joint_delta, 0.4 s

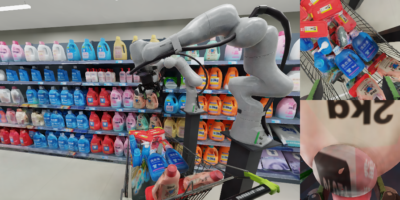R joints -10 40 -18 -107 -63 88 -35, 340 -732 1184, -73 -69 -6, 69 -73 1, 67. L joints 22 30 -49 -92 5 98 98, 544 34 1251, -34 -17 -93, -79 59 18, 88. Camera 734 706 1394, -24 -94 -23, -97 25 0

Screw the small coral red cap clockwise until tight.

R489524505531526492491460 L500500500500500500500499
